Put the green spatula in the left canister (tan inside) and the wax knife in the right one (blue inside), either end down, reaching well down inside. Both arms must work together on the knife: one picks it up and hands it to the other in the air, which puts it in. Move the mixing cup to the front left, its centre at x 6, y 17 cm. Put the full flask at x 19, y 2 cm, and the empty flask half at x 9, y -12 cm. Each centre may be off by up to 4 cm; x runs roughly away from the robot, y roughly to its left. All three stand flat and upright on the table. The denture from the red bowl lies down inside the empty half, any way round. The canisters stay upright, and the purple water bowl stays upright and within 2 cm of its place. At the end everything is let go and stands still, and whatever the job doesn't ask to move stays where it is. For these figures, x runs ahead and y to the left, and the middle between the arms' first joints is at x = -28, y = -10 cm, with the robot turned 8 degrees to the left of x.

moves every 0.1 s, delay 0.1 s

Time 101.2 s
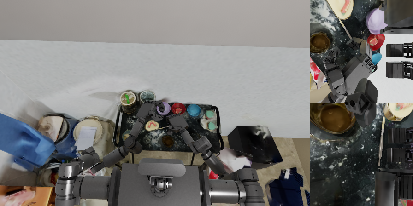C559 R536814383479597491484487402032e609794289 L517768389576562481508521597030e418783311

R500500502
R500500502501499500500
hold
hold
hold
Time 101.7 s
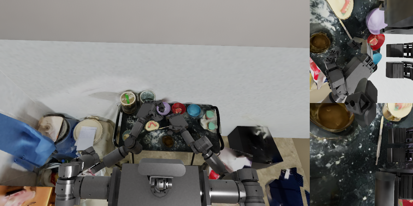C559 R536814384479598492486489402032e610794290 L517768389576562481508521597030e418783311

hold
R500500502e501500501
R501498508503500501500e502499502
R501496515506500502500e503499502
R502496521508499502500e502499503
R503495524510498502500e503498504
R502495524511497502500e504498505
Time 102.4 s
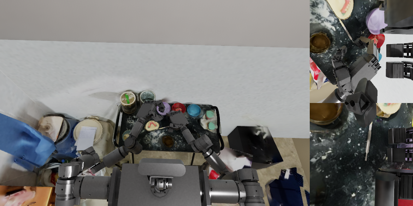C559 R537812392476597503488500401032e612793292 L517768389576562481508521597030e418783311

R502496523511495501500e503497506
R501498520511492501500e504497506
R500502514510490501500e504497506
R500507508508489499500e504497506
R499511502506488498500e504497506
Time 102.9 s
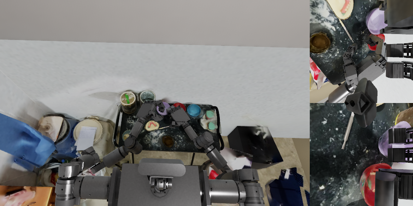C559 R537812401472595516501517401032e614792294 L517768389576562481508521597030e418783311

R499514497504487498500e503497506
R500518492502486498500e503497506
R501520489500487497500e503497505
R502518488499489498500e502498504
R503516488499490498500e502498503
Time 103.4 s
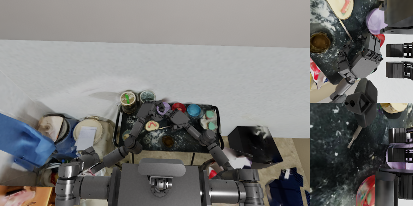C559 R537821397472595513525520405032e616790297 L517768389576562481508521597030e418783311

R502513489498493498500e502498503
R501508494499496499500e501499501
R501503498e499500501
R500500500
hold
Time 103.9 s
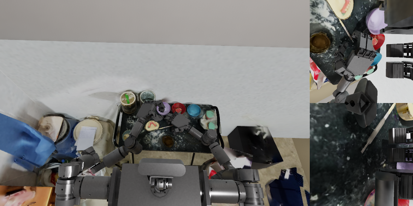C559 R538826394473596508534517407032e616789299 L517768389576562481508521597030e418783311

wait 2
R500504503e497499503
R500511509500498499500e489495511
R497513510500497500500e483492515
R495509506e486494512
R495502501e494497505
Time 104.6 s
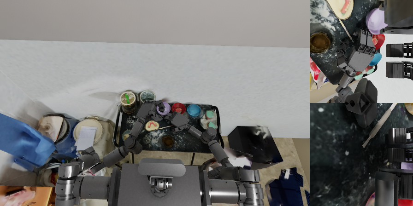C559 R538830397473596508536518409032e612788302 L517768389576562481508521597030e418783311

hold
hold
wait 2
R500501500500499500495
R500502500500499500495
R500503500500500500493
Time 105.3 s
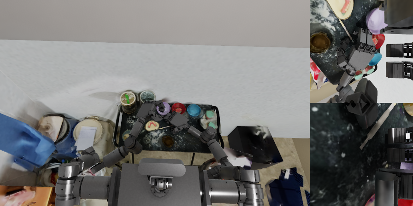C559 R537831397473596507537518409026e611787304 L517768389576562481508521597030e418783311

R500504500500500500493
R500505500500500500495
R500504500500500500494
R500504500500500500496
R500504500
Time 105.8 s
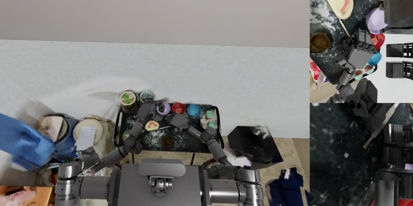C559 R537833397473596508537518409007e610787304 L517768389576562481508521597030e418783311

R499502499500500500505
R499500500500500500506
R500500500500500500505
hold
R501499500
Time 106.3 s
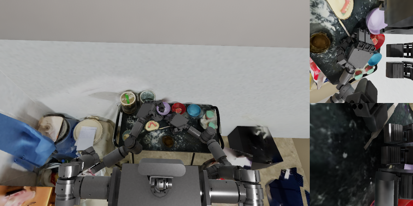C559 R536833397472596508537518409005e610787304 L517768389576562481508521597030e418783311

R500497500
R502491499
R504486499
R508479498
R510473497
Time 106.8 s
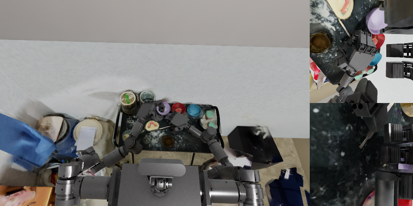C559 R538826397472596507537518409005e613787303 L517768389576562481508521597030e418783311

R506484499
R503497500
hold
hold
hold
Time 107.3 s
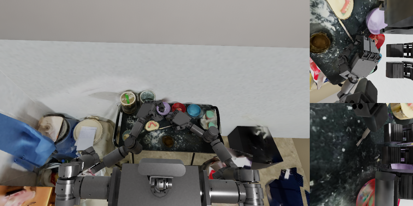C559 R539822396472596508537518409005e618788301 L517768389576562481508521597030e418783311

hold
R495503499500500500521
R491505497500500500521
R494509498500500500516
R498513501500500500509
R498510501
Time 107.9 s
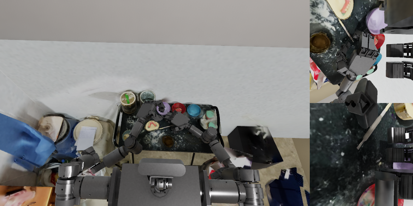C559 R538828396474596508537517409030e615788301 L517768389576562481508521597030e418783311

R498508501
R499507502
R499506501
R499503500
R500503500500500501491
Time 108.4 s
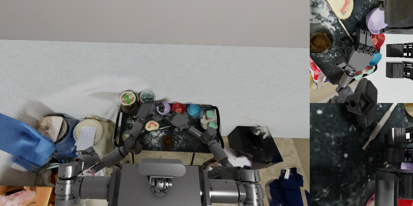C559 R537831396473596508537518409030e612788302 L517768389576562481508521597030e418783311

R500504500500500500491
R499505500499500500494
R500506500500500500492
R500504500500500500496
R499503500
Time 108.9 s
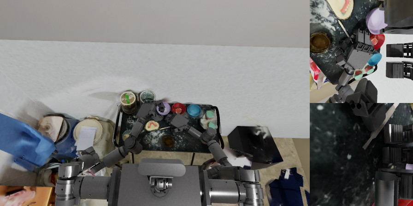C559 R537833396473596507537517409007e610787303 L517768389576562481508521597030e418783311

R499502500500500500506
R500500500500500500507
R504499499500501500506
R507499498500501500505
R511500496500502500507
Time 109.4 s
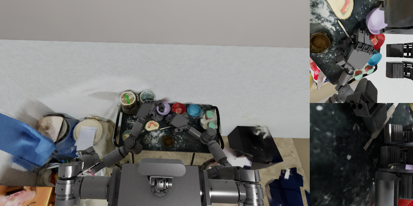C559 R538833396473596508536518408005e611788301 L517768389576562481508521597030e418783311

R513501495500504500507
R513501495500506500505
R513501496500506500500
R509501497500504500500
R509501496500505500505
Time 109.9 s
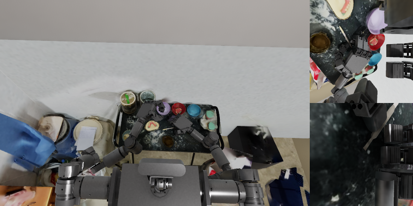C559 R544833394473596510528518406005e613791294 L517768389576562481508521597030e418783311

R512501495500507500505
R510501496500506500505
R510501496500506500500
R511501495500507500500
R509500496500506500500
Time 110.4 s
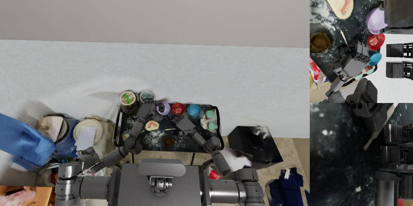C559 R549833391475596513517518403005e613794285 L517768389576562481508521597030e418783311

R509500497500506500500
R509500497500507500500
R508501497500506500500
R507501497500506500500
R507500497499506500500
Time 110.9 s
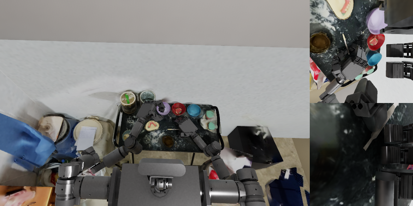C559 R555833390477596517505518402005e611795277 L517768389576562481508521597030e418783311

R506500497499504500500
R503500499
R500500500500501500505
R500498500500500500513
R500495500500500500511
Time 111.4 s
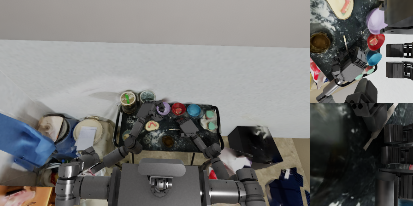C559 R556833389478596517500517402010e611796274 L517768389576562481508521597030e418783311

R502493500501500500516
R504491500500500500513
R505489500500500500511
R507489500500500500508
R504494500
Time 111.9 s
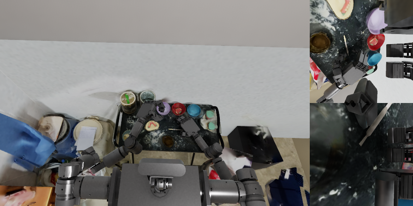C559 R558828389477596517500517402032e615796274 L517768389576562481508521597030e418783311

hold
hold
hold
hold
L501506497500502502531
L501511495501503504531
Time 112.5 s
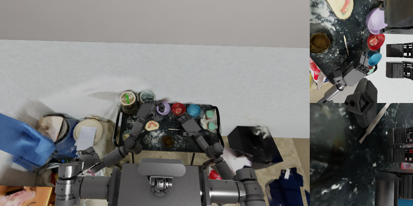C559 R559828389478596517500518402032e618795274 L517769388575563480509521597047e418783312

L501511495501503505513
L502510495500503505500
L502509496500503504533
L501508496501503503532
L501508497501502503512
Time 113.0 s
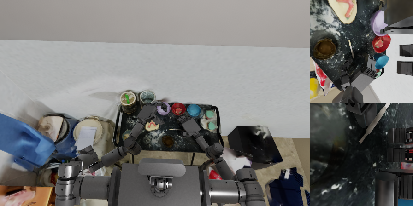C559 R559828389478596517500518402032e618795274 L518774386569568477512520597084e415783313

L501508497500502503500
L501506497500502502500
L501505498500501502500
L501504498500501502500
L500504498500501502533
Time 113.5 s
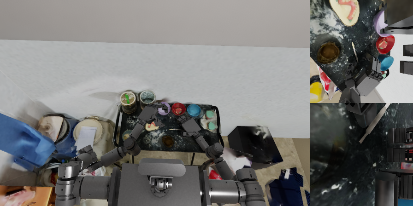C559 R559828389478596517500518402032e618795274 L519777384565572475515520597090e414782313

L500504498500501502533
L501504498500501501513
L501504499500501501500
L500503499501501502500
L500503498
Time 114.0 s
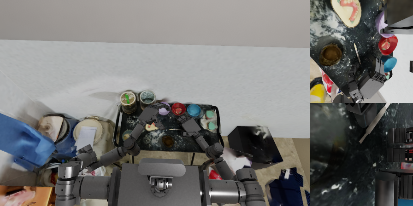C559 R559828389478596517500518402032e618795274 L519780383562574474516520597121e413782314

L501502499500501501500
L501502499
L500502499
L500503499500501501500
L500502499
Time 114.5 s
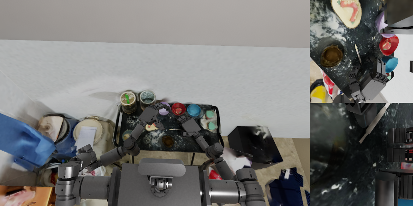C559 R559828389478596517500518402032e618795274 L519781383561575474517520597121e412782314

L501502498
L501502499500501501500
L500502499
L500502499
L500502499500501501500
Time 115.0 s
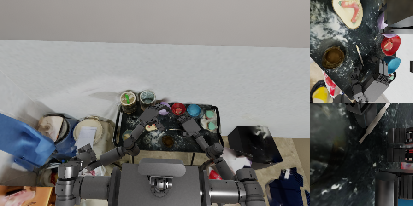C559 R559828389478596517500518402032e618795274 L519782382559576473518520596121e412782315

L501502499
hold
hold
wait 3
L506510494501503505500e500497504
L518535478501511515500e501491512
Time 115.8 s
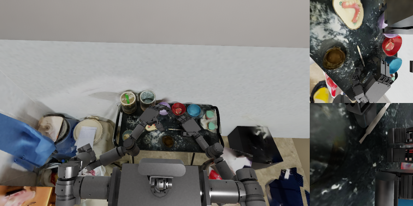C559 R559828389478596517500518402032e618795274 L520785381555579472519520596121e412780317

L522560465502519524500e501485520
L513571465503522529500e501481523
L499565475504519528500e502481522
L493543487503511518500e501487514
L496515497502504506500e500495505
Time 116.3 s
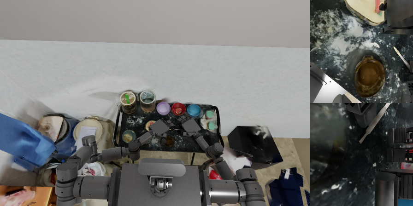C559 R559828389478596517500518402032e618795274 L523817366504595468538528588122e412774325

L500502500
hold
hold
hold
L500504500e501502498
L500512501e502506493
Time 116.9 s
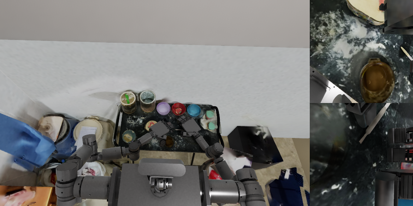C559 R559828389478596517500518402032e618795274 L523817367504595470539526588122e412773325

L499514501e503507492
L499508500e501504496
hold
hold
hold
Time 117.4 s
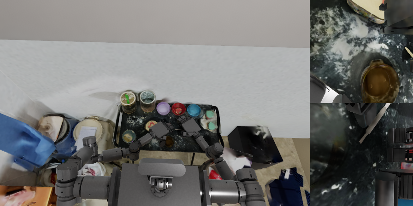C559 R559828389478596517500518402032e618795274 L523821367503595470539527588122e413775323

hold
L500501500
L500503500
L500503500
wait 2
L500502500
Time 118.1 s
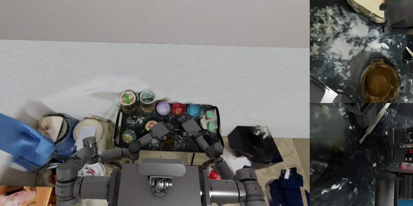C559 R559828389478596517500518402032e618795274 L523822367503595470539527588122e413775323

L500502500
L500502500
L500503500
L500503500
hold
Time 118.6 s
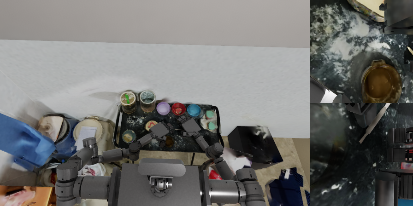C559 R559828389478596517500518402032e618795274 L523824367503595470539527588122e413776322

L500501500
L500502499
L500502500
L500502500e501498502
L500502500
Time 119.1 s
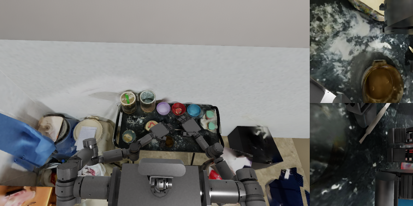C559 R559828389478596517500518402032e618795274 L523825367504595469539527588122e413776321

L500503500
hold
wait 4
L500500500
L500501500
L500502500
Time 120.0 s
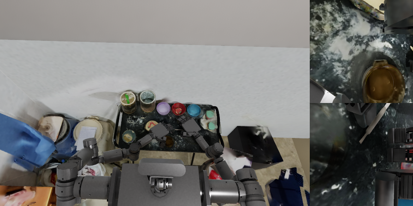C559 R559828389478596517500518402032e618795274 L523825367503595470539526588122e413777321

L500502500
L500502500
L500502500
L500502500
L500500500
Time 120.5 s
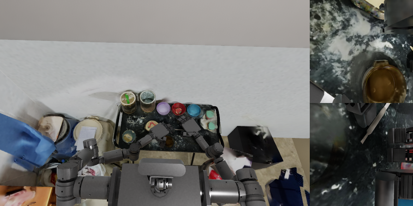C559 R559828389478596517500518402032e618795274 L523826367503595470539526588122e414777321

L500500500
hold
hold
R500503500e494501498
R499510501e485501498
R497511501e484501499
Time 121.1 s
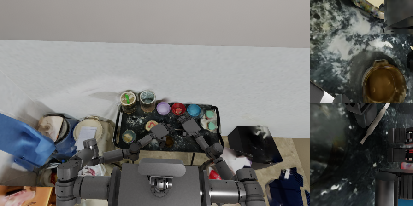C559 R559830389478596517500517402032e616796274 L523826367504595470539526588122e414777320

R498506500e492500499
hold
hold
hold
hold
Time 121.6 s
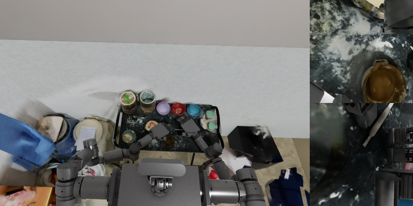C559 R558831389477596517501518402031e613796274 L523826367504595470539526588122e414777320

R500500500500499499495
R500501500500499499495
R500503499501500500492e495500498
R500502500501500500494
R499502500
R500502500
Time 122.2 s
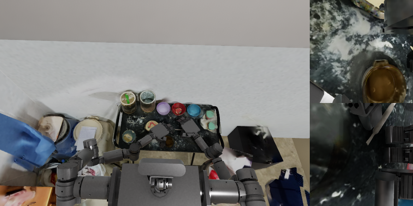C559 R558832389478596517501518402018e612796274 L523826367504595470539526588122e414777320

R500502500500500500494
R500502500500500500494
R500503500
R500503500
hold
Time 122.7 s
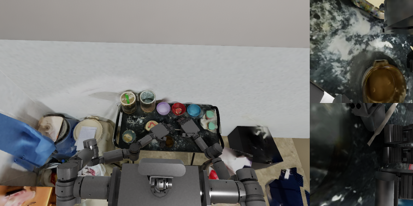C559 R558833389478596517501518402011e611796274 L523826367504595470539526588122e414777320

R500502500500500500495
R500502500500500500495
R499502500500500500506
R500502499500500500507
R500501499499500500505
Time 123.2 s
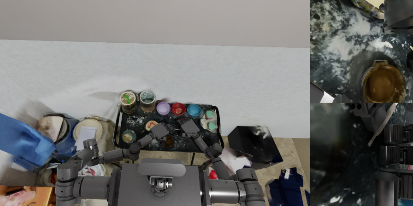C559 R558833389477596518501519402006e610796274 L523826367504595470539526588122e414777320

R500501500499500500505
R501501500500500500507e496500499
R500500500500500500507e496500498
R500501500500500499507
R500501500500500500506
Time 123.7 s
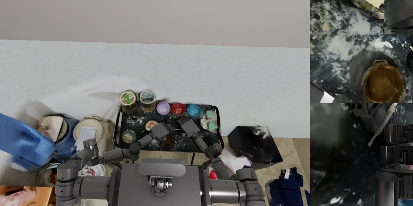C559 R558833389476596517501518402006e609796274 L523826367504595470539526588122e414777320

R500501500500500500505
R500501499500500500505
R500501499500500500506
R500500500500500500507 L499498500
R500500500500500499507 L499496499
